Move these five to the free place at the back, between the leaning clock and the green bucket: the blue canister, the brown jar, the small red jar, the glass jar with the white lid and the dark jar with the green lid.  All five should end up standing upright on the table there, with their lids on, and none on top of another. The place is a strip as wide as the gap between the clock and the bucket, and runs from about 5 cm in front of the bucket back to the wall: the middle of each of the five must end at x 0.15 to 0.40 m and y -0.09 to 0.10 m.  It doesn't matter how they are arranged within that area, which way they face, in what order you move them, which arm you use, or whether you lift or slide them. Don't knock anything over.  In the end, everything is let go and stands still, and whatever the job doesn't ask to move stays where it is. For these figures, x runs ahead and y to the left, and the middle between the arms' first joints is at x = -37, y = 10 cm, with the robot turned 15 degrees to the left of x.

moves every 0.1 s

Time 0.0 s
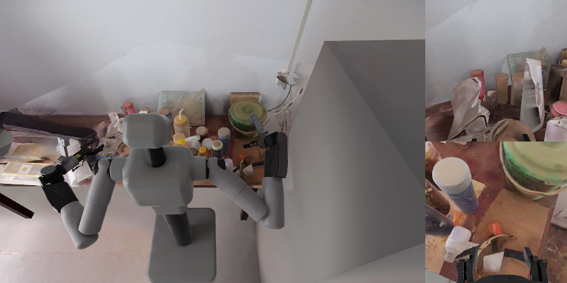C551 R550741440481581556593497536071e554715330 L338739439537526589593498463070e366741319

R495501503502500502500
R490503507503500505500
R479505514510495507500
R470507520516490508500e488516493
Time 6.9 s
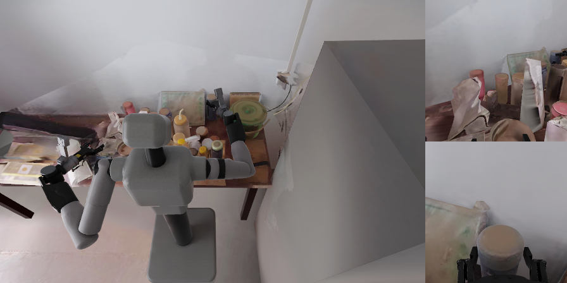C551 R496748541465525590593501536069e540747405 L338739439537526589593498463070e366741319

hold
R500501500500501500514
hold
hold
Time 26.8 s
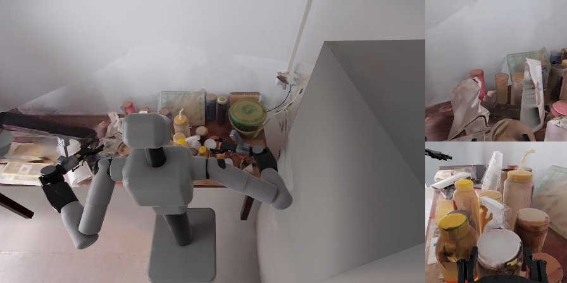C551 R497755449409520536537501593069e565715351 L338739439537526589593498463070e366741319

R495501501500500500484
R497500500500500500484
R499500500500500500486
R499500500500500500486
R499500500500500500486
R499500500
R500500499
R500500499
hold
R501495501
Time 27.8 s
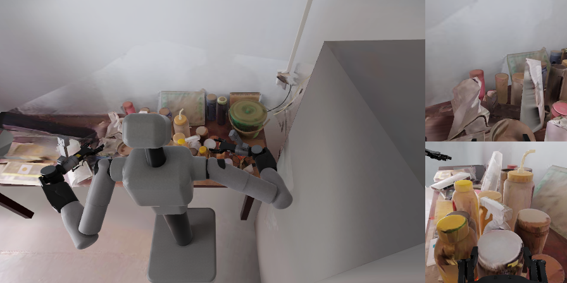C551 R496755449409520536537501593068e565715351 L338739439537526589593498463070e366741319

R503489502
R505484503
R505484503
R503490502
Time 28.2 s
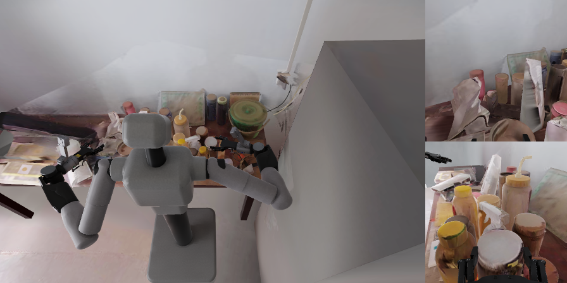C551 R498751450409520536537501593068e565715351 L338739439537526589593498463070e366741319

R501495501
R500498500
R499498500
hold
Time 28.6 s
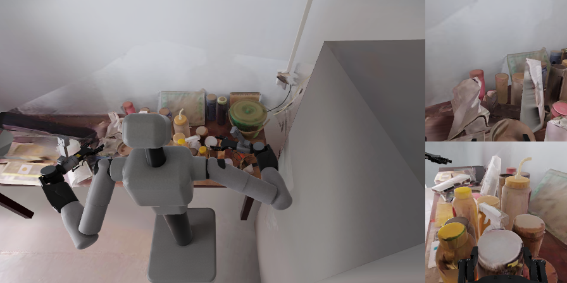C551 R497750450409520536537501593068e565715350 L338739439537526589593498463070e366741319

hold
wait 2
R506499501500503500490
R512499502500507500490
R519500502500511500490
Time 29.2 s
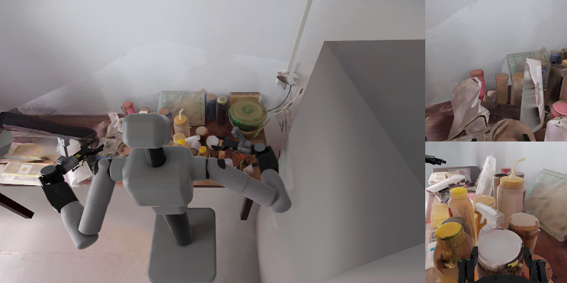C551 R501750451411520542543501590068e563716346 L338739439537526589593498463070e366741319

R522500502500513500490
R524500502500514500490
R523500503500514500490
R522500504500514500490
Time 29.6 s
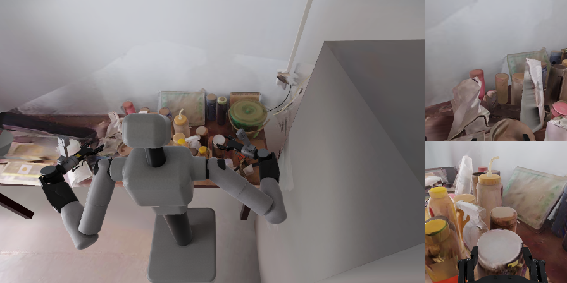C551 R510749453421520558560501580068e558718337 L338739439537526589593498463070e366741319

R521500504500514500490
R520501505500514500490
R519501506500514500490
R517501509500514500490
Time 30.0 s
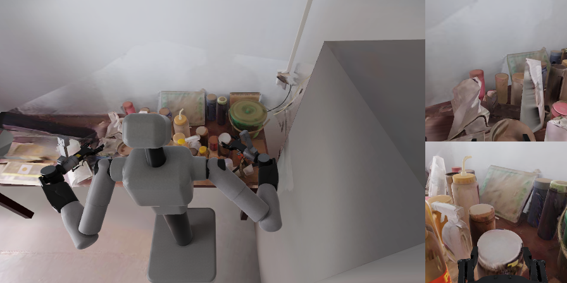C551 R518750456435520573575501566068e553719330 L338739439537526589593498463070e366741319

R516500510500514500490
R513500513500513500490
R511501516500513500490
R506501522500513500490
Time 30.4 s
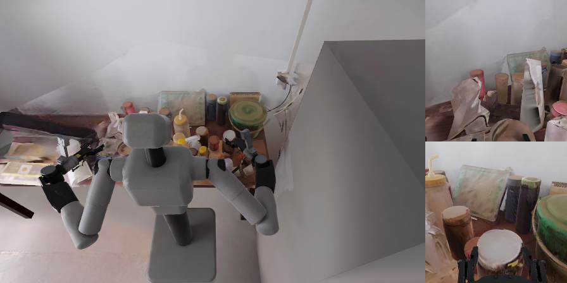C551 R524750462451520585587501549068e550721328 L338739439537526589593498463070e366741319

R502500526500513500490
R494498530501510500490
R489497532501507500490
R485497534501505500490
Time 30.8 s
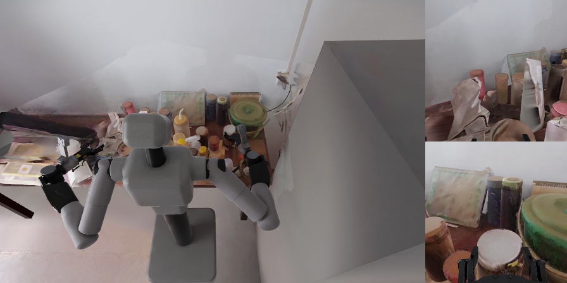C551 R524751474465521592594502535068e553725334 L338739439537526589593498463070e366741319

R483496536501504500490
R479496536
R479495536501501499490
R480496536
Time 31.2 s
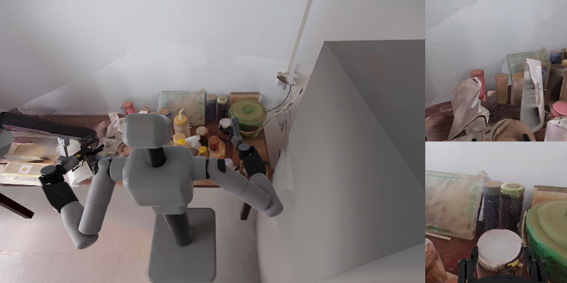C551 R516751488470521593595502531067e559728349 L338739439537526589593498463070e366741319

R478496535
R480496533501498499490
R481495532
R481496533502498499490e496518537
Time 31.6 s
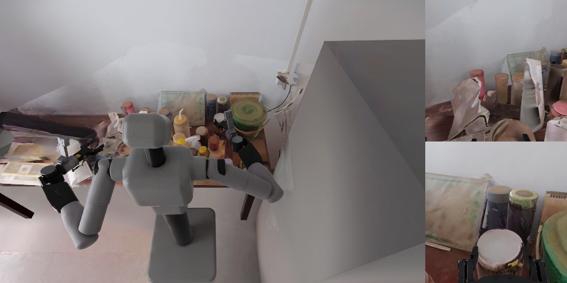C551 R508751500468521592595501532067e562731365 L338739439537526589593498463070e366741319

R479496534502497500490e489524536
R480498532502497501490
R482499530502497500490
R488503520
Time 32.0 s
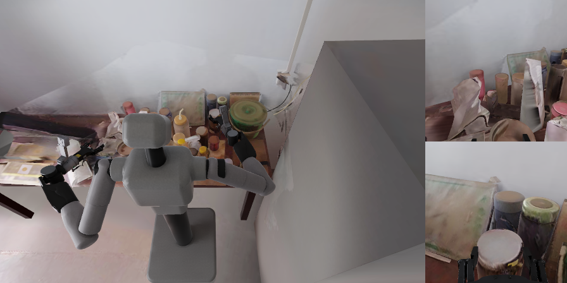C551 R501753511464521591593501536067e558739376 L338739439537526589593498463070e366741319

R494505511
R498507505
R499507502
R500503501
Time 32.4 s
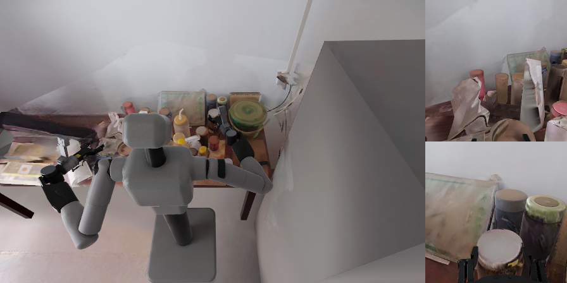C551 R499755513464520591593501536067e556741378 L338739439537526589593498463070e366741319

hold
hold
hold
hold
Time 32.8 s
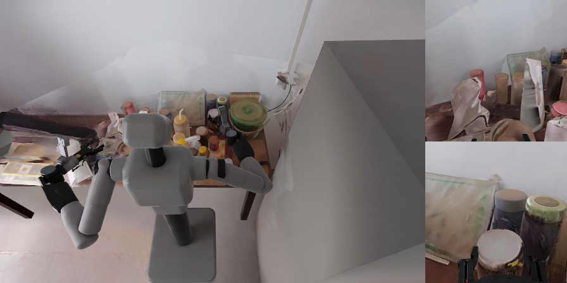C551 R499755513464520591593501536067e556741378 L338739439537526589593498463070e366741319

hold
R500500500500500500514
hold
hold
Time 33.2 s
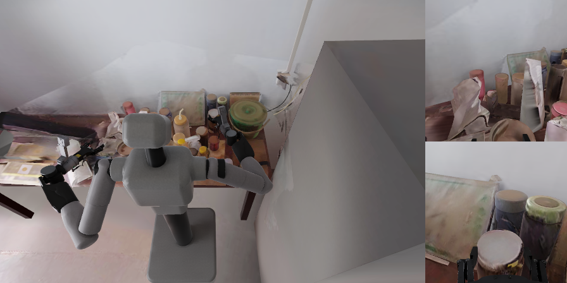C551 R499755513464520591593501536069e556741378 L338739439537526589593498463070e366741319

hold
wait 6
R502497494
R505493488
R507486476500496500500
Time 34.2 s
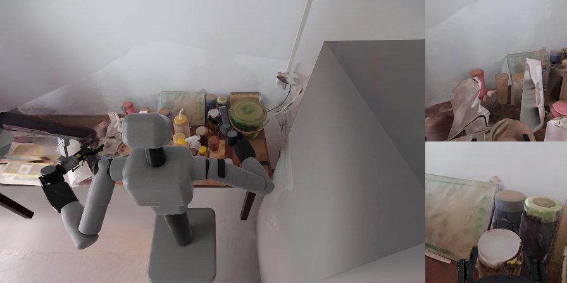C551 R500753510463520591593502537069e558738375 L338739439537526589593498463070e366741319

R507481466499491499500
R504486461499485498500
R499493460499482498500e515464476
R497503457497481497500e507476475
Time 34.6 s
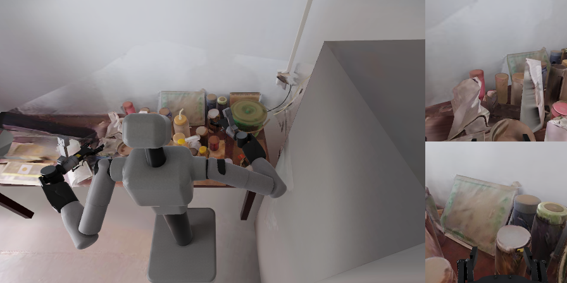C551 R501746494444521580582501557069e565724366 L338739439537526589593498463070e366741319

R495505454498481498500
R491510452498483498500
R487515452498484499500
R480516464498486499500
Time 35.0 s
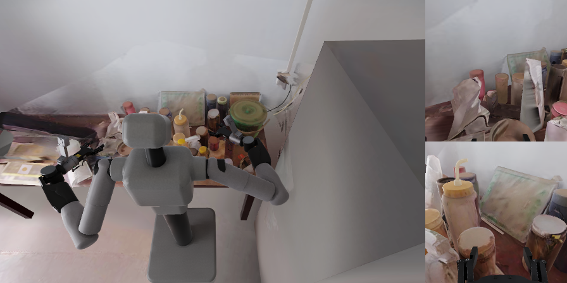C551 R496750476426524563565501576069e565721358 L338739439537526589593498463070e366741319

R477517478499489499500
R479513489499491499500
R484509496499494500500
R493503500
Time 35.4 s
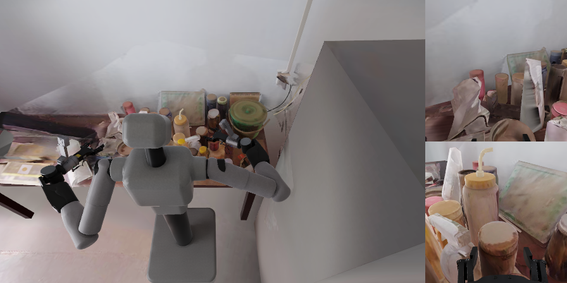C551 R489754471420525555557502582069e566719361 L338739439537526589593498463070e366741319

R498501500
hold
hold
R494502504
R489504507
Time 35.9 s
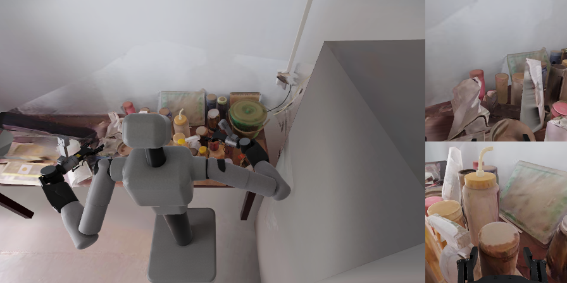C551 R487755472420525555557502582069e567719363 L338739439537526589593498463070e366741319

R487503508
R488502508
R490500507
R492501507
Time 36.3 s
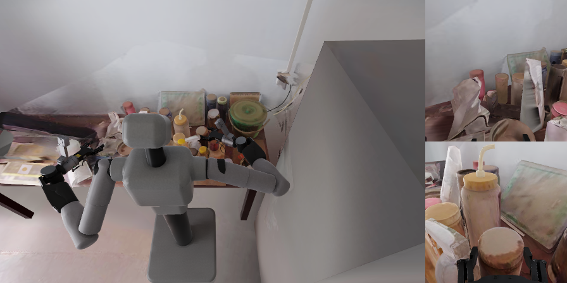C551 R483756475420525554557502582069e567720367 L338739439537526589593498463070e366741319

R496500505501500500484
R498500502500500500484
R500500500500500500486
R500500500500500500486
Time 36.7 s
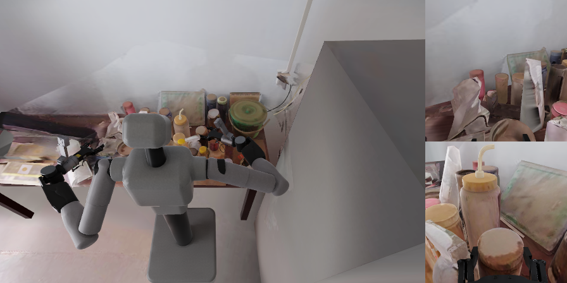C551 R482756475420524554556501583068e567721368 L338739439537526589593498463070e366741319

R500500500500500500486
R498492503
R497484506
R496479508
R496478508
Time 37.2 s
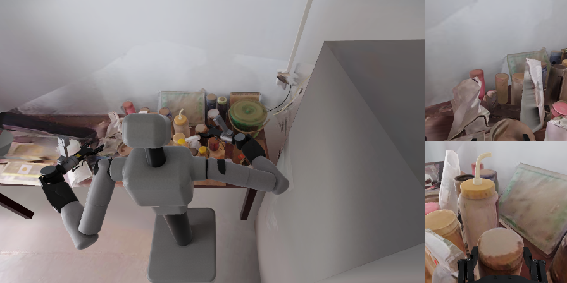C551 R481752477420525554557502582068e567720369 L338739439537526589593498463070e366741319

R497486505
R498492502
R499496501
R499497500
R499497500
R499497500
R499497500
R499497500
R499498500
R499498500
R499498500
R499498500
R499498500
R499498500
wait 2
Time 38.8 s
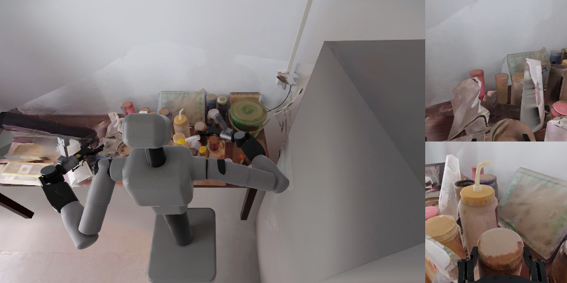C551 R480750478420525554556502583068e567720371 L338739439537526589593498463070e366741319

hold
R501500509
R503502516
R504504527500504500490
R503503534500508500490
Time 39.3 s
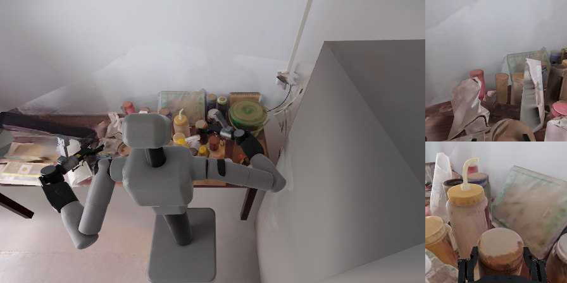C551 R481752485422526557559502580068e565725374 L338739439537526589593498463070e366741319

R500500525501511500490
R499497514501512500490
R497499504500510500490
R498500503499510501490
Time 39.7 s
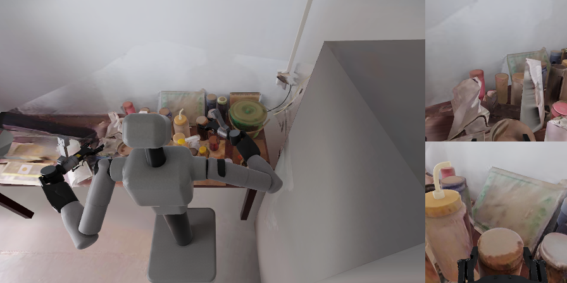C551 R482751492433525570572501569068e563730374 L338739439537526589593498463070e366741319

R499500504499511501490e493514493
R500500505500511500490e491517494
R501502509500512500490
R503506513500513501490
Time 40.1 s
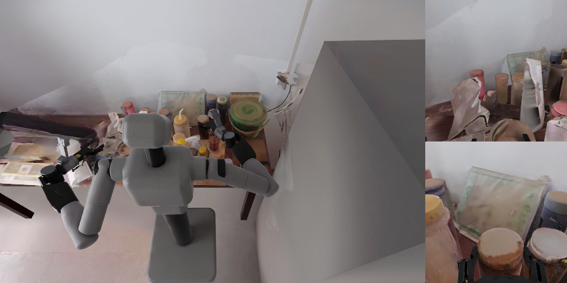C551 R483752496447525581583501555068e560735372 L338739439537526589593498463070e366741319

R500509510500508501490
R498512506500504500490
R501512503
R500510501
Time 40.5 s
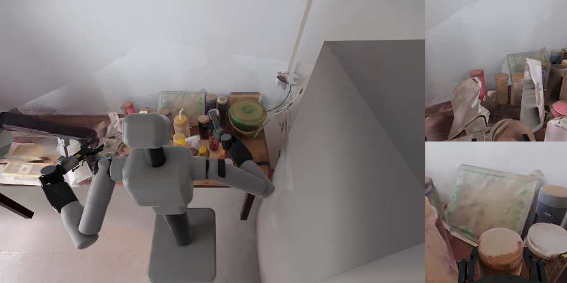C551 R483755498451525584587501550068e557739373 L338739439537526589593498463070e366741319

R500506500
R499504500
R500502500
hold
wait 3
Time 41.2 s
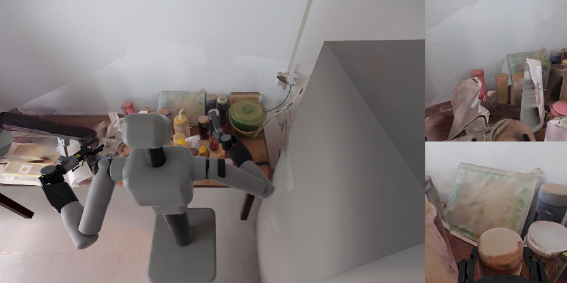C551 R483756498451525584587501550068e557740373 L338739439537526589593498463070e366741319

R500501500500500500514
hold
hold
R499502499
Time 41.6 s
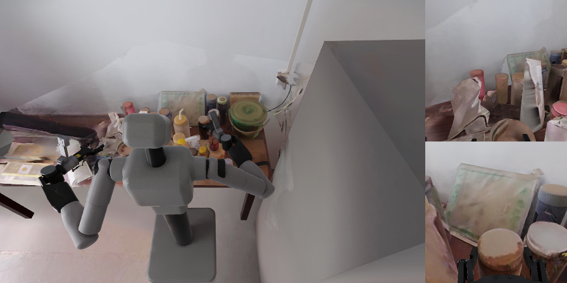C551 R483756498451525584587501550069e557740373 L338739439537526589593498463070e366741319

R499502499
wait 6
R503498494
R506494489
R513493481499500500500
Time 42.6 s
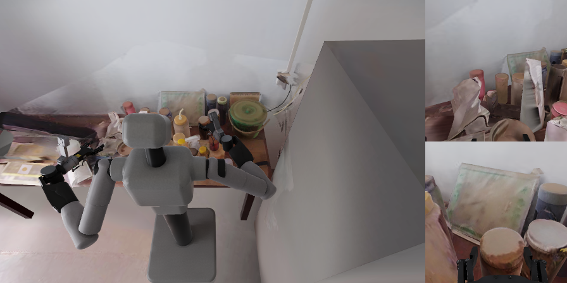C551 R485755495451525584587502550070e559737370 L338739439537526589593498463070e366741319

R517495475499501499500
R519505472497501497500
R519512471495501497500
R520517470494500497500
